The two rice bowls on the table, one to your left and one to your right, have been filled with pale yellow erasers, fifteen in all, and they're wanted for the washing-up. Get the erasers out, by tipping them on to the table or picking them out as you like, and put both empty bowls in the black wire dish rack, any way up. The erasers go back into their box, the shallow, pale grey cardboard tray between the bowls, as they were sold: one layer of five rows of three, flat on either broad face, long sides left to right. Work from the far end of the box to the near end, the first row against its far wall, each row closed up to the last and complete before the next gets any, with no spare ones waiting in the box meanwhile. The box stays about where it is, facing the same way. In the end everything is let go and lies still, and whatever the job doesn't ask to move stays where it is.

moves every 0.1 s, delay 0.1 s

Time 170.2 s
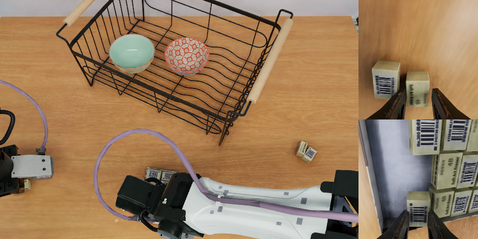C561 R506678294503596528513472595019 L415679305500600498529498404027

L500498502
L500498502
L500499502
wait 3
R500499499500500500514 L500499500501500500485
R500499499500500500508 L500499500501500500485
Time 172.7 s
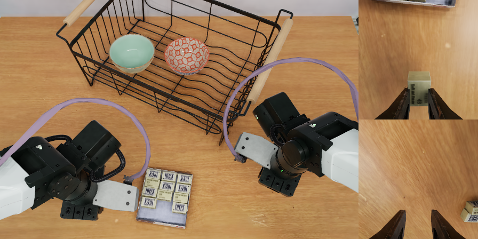C561 R559666312504599515545484588031 L466667295505599513493514401019

R543505559492493504516 L582501505516500497500
R537508561494493504500 L579503506516500497500
R521515541496492504500 L553511508513498498500
R509520523497493504500 L532516511510496498500
R498515508498494504500 L513513514508495498500
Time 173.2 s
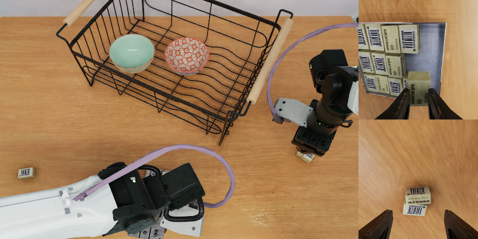C561 R578670332504600507547492588052 L495670290508597524483525405019

R494508506500495504500 L504507514507495499500
R494506504500496503500 L500506511505496501500
R494505503499497503500 L497507509504496502500
R495505502499498503500 L496507508504497502500
R495505501499498503500 L496507507504497502500
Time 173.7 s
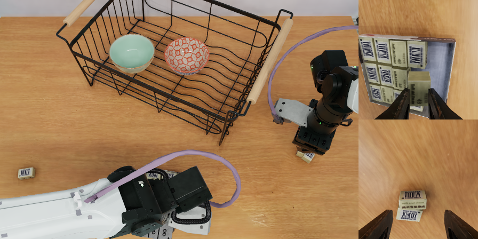C561 R578672333503600507544492590052 L498671292510596527486529405019

R496505501499498503500 L496506506503497502500
R496504501 L496505504502498502500
R498502500 L498503502
L499501501
hold
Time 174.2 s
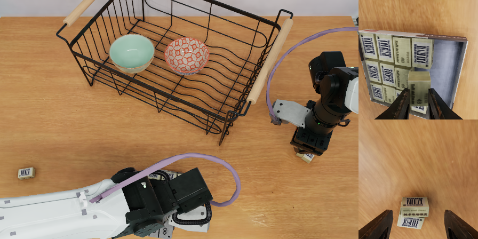C561 R577673333500600506542494591052 L497672294508595531488531406019

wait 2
R502503499498502499500 L499500500502500500500
R504507498497503499500 L498501500505500500500
R504512497495503499500 L498500500504500500500
R504515495494503499500 L499498500503500500500
R504513496494503499500 L503495500
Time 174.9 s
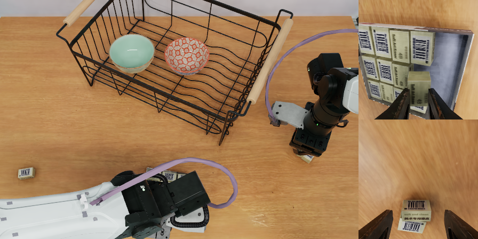C561 R577676333500600503542497591052 L495674294506594533488534407019

R504510497496503499500 L503495500
R504506498497503499500 L503495500
R504502499499503499500 L503495499
R504500500499503499500 L503495499
R504500500500503499500 L503495500
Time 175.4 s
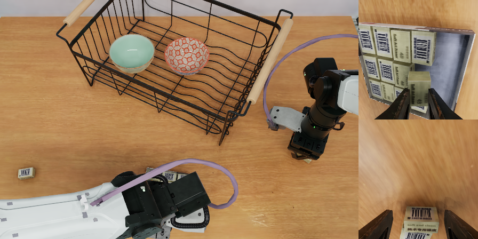C561 R577679331500600499542501591052 L496674294506594534488534407019

R504500500499503499500 L502495501
R504500500499503499500 L502496501
R503500500500503499472 L502496501
R502499500500502499472 L502497501
R502499500500501499482 L501498501
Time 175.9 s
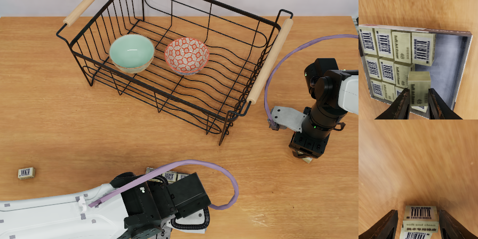C561 R577679331500600499544501590037 L496673294507594534488535407019

R502499500500500499494
R501499500500500499494
R501499500500500499494
R501489500500500499504
R501480500
R496462496505499509500
R492448491510499518500
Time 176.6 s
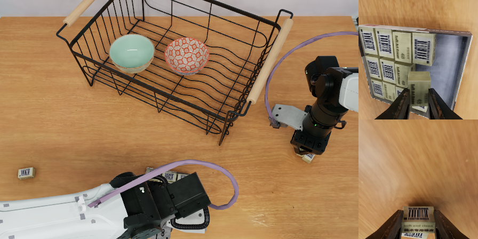C561 R578677332501600499545501589031 L496673294507594534488535407019

R484452483518499534500
R475462477524498546500
R466485472525495553500
R461496479528493555500
R463500494527492544500
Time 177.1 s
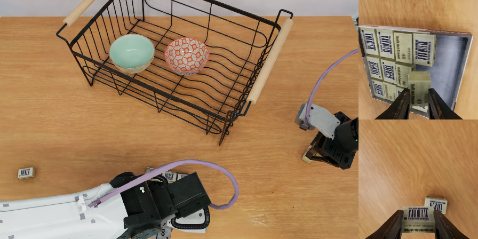C561 R577666322464592517551504586031 L496673294507594534488535407019

R469498504525492532500
R477496512522492519500
R483501512517493512500
R487508507511495509500
R489512504507496507500
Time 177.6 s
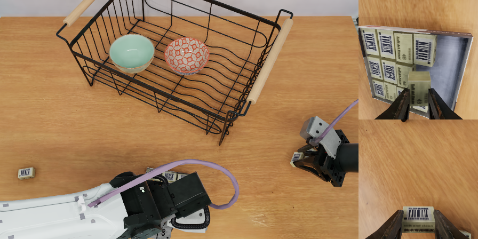C561 R571670322439573530548503588031 L496673294507594534488535407019

R490512502506497506500
R491511502506497505500
R491509501506497505500
R491507501506497505500
R491504500505497505500
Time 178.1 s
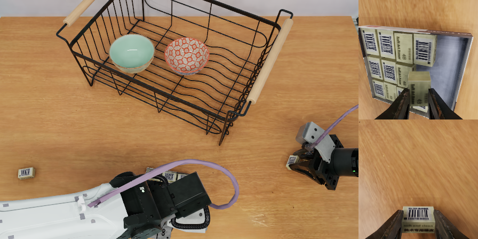C561 R570676322438572531547503588031 L496673294507594534488535407019

R491502500505497505500
R490500499504497506500
R490499498504497506500
R490498497504497506500
R490498497503497506500
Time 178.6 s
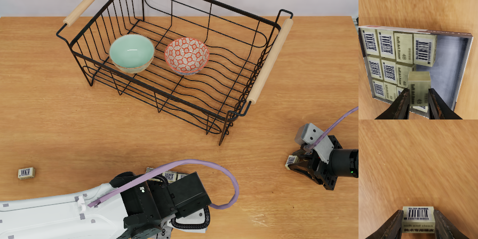C561 R571677323438572532547502588031 L496673294507594534488535407019

R490498497503497506515
R492498498503497505515
R494498499502498503512
R496498500
R498499500
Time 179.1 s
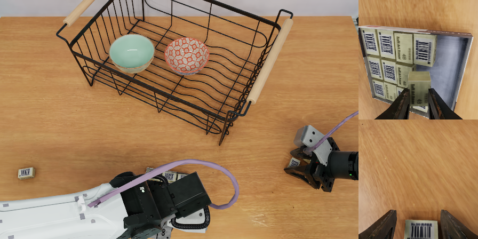C561 R569677322434568532545502589045 L496673294507594534488535407019

hold
R504491498
R507482496
R507479499492516497500
R508475502484532495500
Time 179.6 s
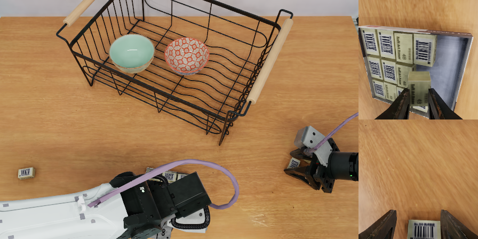C561 R569676321434568532545502589045 L496673294507594534488535407019

R506481505475546492500
R505494504468555491500
R508506504462562491496
R513510504461568490500
R518506507463571487500
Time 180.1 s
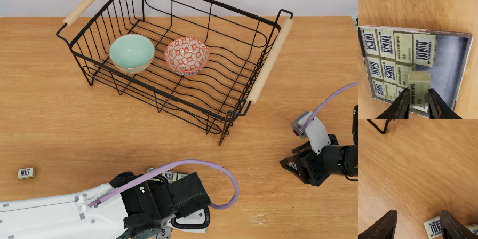C561 R566669321451579536575517564044 L496673294507594534488535407019

R520499510465571485500
R520499509467570484500
R520501503467567484500
R520505497474554485500
R519506495482541487500
